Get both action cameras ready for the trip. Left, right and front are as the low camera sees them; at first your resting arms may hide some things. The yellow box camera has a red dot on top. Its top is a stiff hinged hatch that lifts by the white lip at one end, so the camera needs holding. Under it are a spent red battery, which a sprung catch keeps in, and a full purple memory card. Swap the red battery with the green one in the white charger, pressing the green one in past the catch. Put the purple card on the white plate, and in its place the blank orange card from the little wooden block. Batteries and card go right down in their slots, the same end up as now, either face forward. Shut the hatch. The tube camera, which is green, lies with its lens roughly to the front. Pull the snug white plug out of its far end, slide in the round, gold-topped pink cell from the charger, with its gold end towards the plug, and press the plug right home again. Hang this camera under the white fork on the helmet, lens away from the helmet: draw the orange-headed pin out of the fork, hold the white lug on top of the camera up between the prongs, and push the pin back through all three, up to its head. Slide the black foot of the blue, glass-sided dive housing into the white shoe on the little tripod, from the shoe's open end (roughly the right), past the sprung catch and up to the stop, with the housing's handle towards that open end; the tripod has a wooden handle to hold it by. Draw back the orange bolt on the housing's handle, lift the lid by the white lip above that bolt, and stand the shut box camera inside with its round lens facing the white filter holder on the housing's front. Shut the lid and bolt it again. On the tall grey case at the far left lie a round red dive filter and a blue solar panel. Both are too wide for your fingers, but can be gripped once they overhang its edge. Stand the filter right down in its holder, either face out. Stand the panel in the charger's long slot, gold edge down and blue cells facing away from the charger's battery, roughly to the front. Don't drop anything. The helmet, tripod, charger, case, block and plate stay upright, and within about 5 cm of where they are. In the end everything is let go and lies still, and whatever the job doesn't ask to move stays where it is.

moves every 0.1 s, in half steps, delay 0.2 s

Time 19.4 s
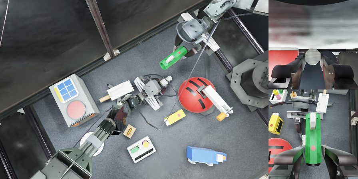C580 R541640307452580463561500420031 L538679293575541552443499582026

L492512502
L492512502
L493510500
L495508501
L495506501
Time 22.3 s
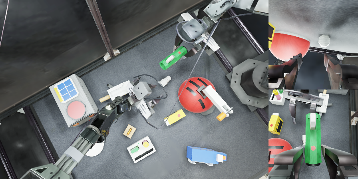C580 R541640307452580463561500420031 L530669282579547539449516584042

L485474425472524511500
L491470427475522515500
L497466428479524520500
L494470429482522526500
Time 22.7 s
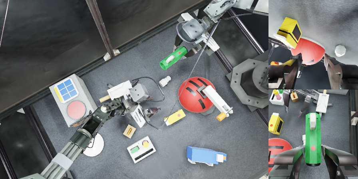C580 R541640307452580463561500420031 L527666268581556515459537583042

L494470433484520530500
L496470437489518533500
L494472440493516535500
L494474445499512537500
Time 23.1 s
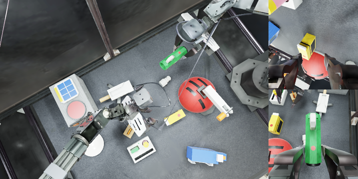C580 R541640307452580463561500420031 L523665255571570497459545579042

L493474446504510540500
L496472449508508540500
L497472451511506540500
L492480451517504538500
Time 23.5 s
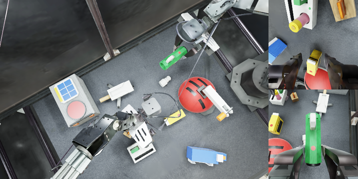C580 R541640307452580463561500420031 L520664245554584489453541578042

L490484454521504534500
L497486470517504522500
L494490471517504522500
L492492474517500522500
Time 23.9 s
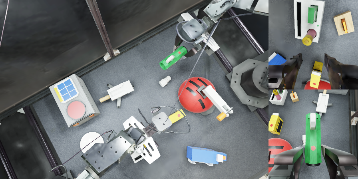C580 R541640307452580463561500420031 L517662235529595494445522580042

L496492472517502522500
L503492480512504512500
L503500490507504507500
L504506498507500504500
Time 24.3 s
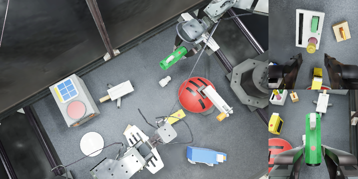C580 R541640307452580463561500420031 L515662231516599502442508581042

L505510499507500504500
L507514497506500506500
L508518495504502505500
L505518496504502505500
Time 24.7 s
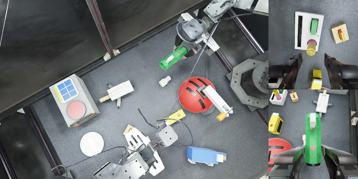C580 R541640307452580463561500420031 L515663230512599505441504581042

L507512497
L509508496
L509504496
L508502498
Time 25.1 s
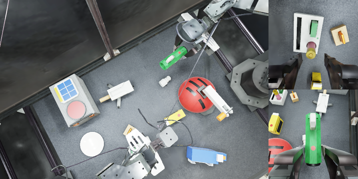C580 R541640307452580463561500420031 L514665230509599506441501581042

L508502498
L508502498
L508500498
L505500499
L503500502
hold
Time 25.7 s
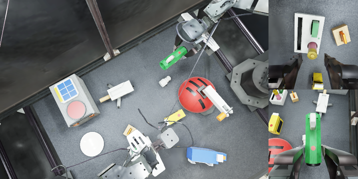C580 R541640307452580463561500420031 L515666229509599507442500581042

hold
L503498502
L503498502
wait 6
L501508498
L500514500
L500516500
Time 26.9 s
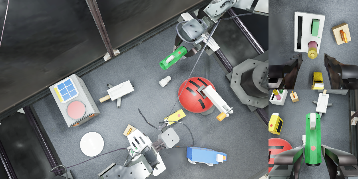C580 R541640307452580463561500420031 L515666230509599507442500581042

L498520496
L496522495
L494524494498498503500
L491522495
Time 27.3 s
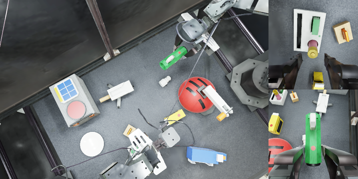C580 R541640307452580463561500420031 L517667230511599508442500581042

L491516495
L493510493
L493508493
L493508493
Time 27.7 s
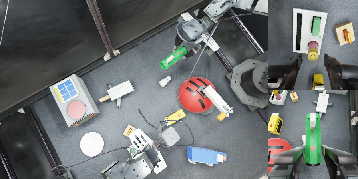C580 R541640307452580463561500420031 L517669230510599507441500581042

L491506495
L491508495
L495504497
hold
hold
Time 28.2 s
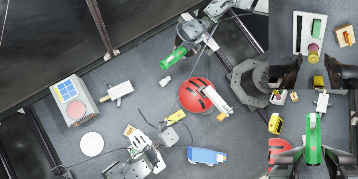C580 R541640307452580463561500420031 L516670230509599507441500581042

hold
L500500500500500500460
L500498500500500500460
L500500500500500500473
L500500500500500500483
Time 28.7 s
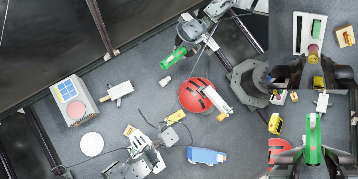C580 R541640307452580463561500420031 L516670230509599507441500581023

L500500500500500500483
L498500499500500500483
L503470502502500497490
L509438505503500495490
L505406515500500488490
L503390523498500485490
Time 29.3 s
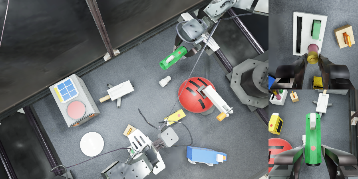C580 R541640307452580463561500420031 L516669229509599506441500581018

L500408535490502475490
L498432546481502465490
L495460546477502460490
L493478542477502460490
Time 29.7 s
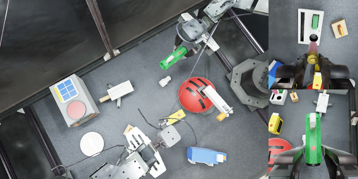C580 R541640307452580463561500420031 L516656231517598501444509582018

L497478543482502456490
L498478541486502454490
L497480543490498452490
L497480543493498454490
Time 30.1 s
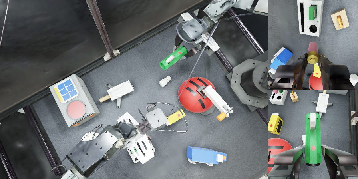C580 R541640307452580463561500420031 L514652238540591488452532582018

L497480543496496453490
L499480544500494453490
L496480545504490451490
L495478546508490453490
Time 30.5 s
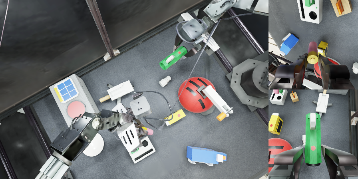C580 R541640307452580463561500420031 L514649244560578485462545581018

L494478548511486455490
L496476549513484456490
L494478548516482458490
L493478550519480460490
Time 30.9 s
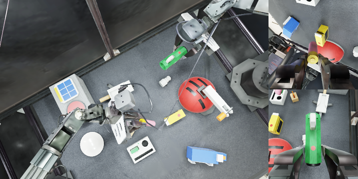C580 R541640307452580463561500420031 L513645252582557493473549583018

L490478550525478463490
L492476551525476466490
L489478552527474472490
L488478554527472474490
